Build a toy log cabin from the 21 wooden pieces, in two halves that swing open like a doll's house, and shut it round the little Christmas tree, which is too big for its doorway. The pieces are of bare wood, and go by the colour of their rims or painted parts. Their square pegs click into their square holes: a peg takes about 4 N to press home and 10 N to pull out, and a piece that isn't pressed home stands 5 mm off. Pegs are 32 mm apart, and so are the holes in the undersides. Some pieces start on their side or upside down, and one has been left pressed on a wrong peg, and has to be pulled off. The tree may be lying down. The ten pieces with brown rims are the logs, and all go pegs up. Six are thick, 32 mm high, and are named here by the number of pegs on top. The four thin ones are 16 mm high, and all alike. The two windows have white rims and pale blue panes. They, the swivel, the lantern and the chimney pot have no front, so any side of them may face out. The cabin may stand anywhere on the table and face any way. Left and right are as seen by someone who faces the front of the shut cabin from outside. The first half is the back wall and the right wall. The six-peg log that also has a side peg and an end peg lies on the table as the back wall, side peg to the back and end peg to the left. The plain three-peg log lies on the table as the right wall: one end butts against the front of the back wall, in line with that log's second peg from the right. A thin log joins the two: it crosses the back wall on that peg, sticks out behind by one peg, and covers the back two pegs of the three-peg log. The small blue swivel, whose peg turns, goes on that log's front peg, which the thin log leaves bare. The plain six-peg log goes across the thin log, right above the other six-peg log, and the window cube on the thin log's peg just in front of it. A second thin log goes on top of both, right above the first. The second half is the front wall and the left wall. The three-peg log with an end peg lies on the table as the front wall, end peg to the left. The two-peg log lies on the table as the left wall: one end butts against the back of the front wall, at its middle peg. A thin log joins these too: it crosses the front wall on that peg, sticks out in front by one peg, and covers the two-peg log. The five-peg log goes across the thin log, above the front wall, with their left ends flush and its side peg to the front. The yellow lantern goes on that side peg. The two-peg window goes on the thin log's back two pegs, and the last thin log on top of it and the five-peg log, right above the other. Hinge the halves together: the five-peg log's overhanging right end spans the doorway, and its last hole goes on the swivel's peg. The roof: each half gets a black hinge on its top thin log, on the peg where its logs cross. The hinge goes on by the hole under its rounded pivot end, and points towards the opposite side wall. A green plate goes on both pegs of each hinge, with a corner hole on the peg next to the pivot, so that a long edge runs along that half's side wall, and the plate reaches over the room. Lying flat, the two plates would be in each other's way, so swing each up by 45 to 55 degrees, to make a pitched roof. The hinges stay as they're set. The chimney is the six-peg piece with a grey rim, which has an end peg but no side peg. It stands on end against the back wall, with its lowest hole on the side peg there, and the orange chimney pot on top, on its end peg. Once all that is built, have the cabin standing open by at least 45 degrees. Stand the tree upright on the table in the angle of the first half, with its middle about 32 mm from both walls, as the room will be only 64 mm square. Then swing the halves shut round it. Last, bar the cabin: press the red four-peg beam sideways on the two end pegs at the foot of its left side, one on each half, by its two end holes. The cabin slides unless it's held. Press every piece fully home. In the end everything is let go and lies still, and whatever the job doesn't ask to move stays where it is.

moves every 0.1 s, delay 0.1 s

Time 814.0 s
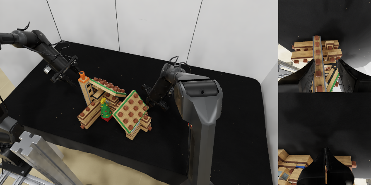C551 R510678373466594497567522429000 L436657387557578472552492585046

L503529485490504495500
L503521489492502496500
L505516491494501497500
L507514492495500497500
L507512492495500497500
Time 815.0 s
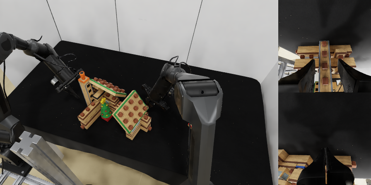C551 R510678373466594497567522429000 L438667383557573462557498582046

L506507493497499498500
L504505494497499498500
L504504495497499498500
L503504495497499499500
L503503495497499499500
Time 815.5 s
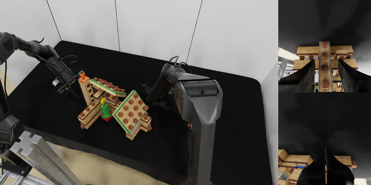C551 R510678373466594497567522429000 L439668382558572462557498582046

L503503495497499498500
L503503496
L502502497
hold
hold
hold
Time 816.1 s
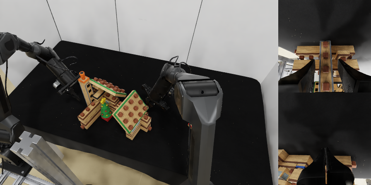C551 R510678373466594497567522429000 L440669381559570461556499583046

hold
L505505496
L509510493
L511512492
L510511494
L508509496
L507508497
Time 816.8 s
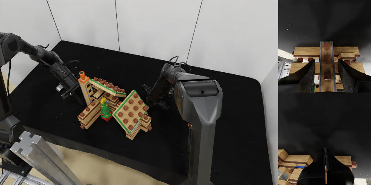C551 R510678373466594497567522429000 L443673378559570460556500583046

L506507497
L505507498
L504506498
L504505498
L504505498
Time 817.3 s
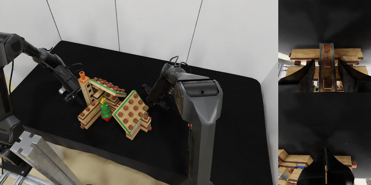C551 R510678373466594497567522429000 L445676377559570460556500583046

L503503499
L501502500
L500501501500501501460
L500501501500501501460
L500500501500500500470
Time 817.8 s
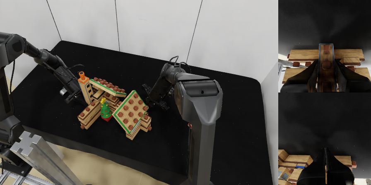C551 R510678373466594497567522429000 L446676376559570460556500583031

L500500501501501500470
L500500501501501500470
L500500501
L500500500
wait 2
R499500494500504500500
R499501488500508500500
R499501484500512500500
R499501483501514500500
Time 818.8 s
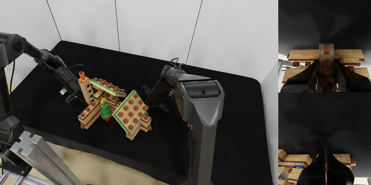C551 R510678369466594500560522423000 L446676376559570460556500583031

R498500482501511500500
R495501478500507500500
R491502474498504501500
R489504472498503501500
R487505472497503500500
